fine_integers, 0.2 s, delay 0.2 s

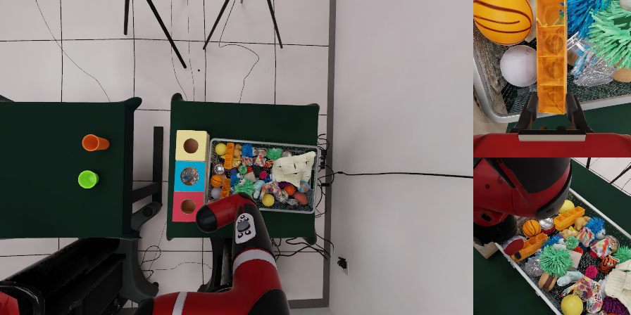R 451 77 90, -2 -13 -99, -20 -97 13, 30. Camera 656 29 1036, 0 -2 -100, -2 -100 2
45064,7694,8958,29917,-2974,-107,2981

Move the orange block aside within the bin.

44948,7702,11768,30058,-3088,-1054,0
